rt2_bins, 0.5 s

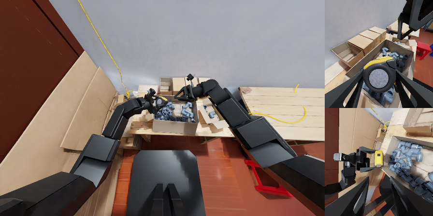R 522 -64 252, 7 81 -58, 31 -57 -76, 48. L 533 38 196, 45 -79 -41, -86 -51 3, 67. Base. Camera 217 24 670, 50 0 -87, 0 -100 0

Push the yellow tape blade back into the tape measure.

0 127 123 128 125 128 127 127 125 150 122 141 144 147 141 128 128 128
